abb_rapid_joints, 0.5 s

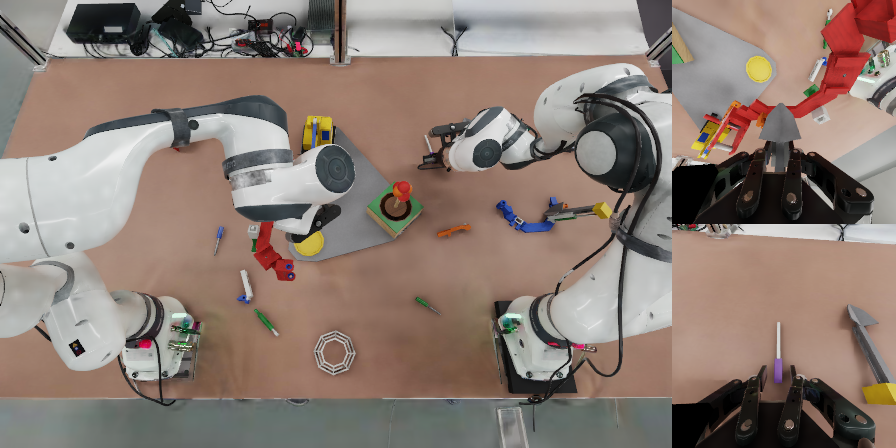R joints 12 31 4 -122 -126 175 129, 536 -312 20, 49 10 -87, 19 -98 0, 38. L joints -56 -7 -14 -123 23 98 67, 253 170 320, 26 41 -88, -63 75 17, 26. Camera -83 20 1058, 34 0 -94, 0 -100 0
T_ROB_R: MoveAbsJ [12.2,30.6,3.5,-121.6,-125.7,174.9,129.0], vmax, fine, tool0;
T_ROB_R: g_MoveTo 37.8;
T_ROB_L: MoveAbsJ [-55.7,-6.8,-13.7,-123.4,22.8,98.1,66.8], vmax, fine, tool0;
T_ROB_L: g_MoveTo 26.1;

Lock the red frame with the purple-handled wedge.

T_ROB_R: g_MoveTo 38.2;
T_ROB_L: MoveAbsJ [-55.5,-0.7,-13.3,-130.2,25.5,109.8,60.9], vmax, fine, tool0;
T_ROB_L: g_MoveTo 0.3;
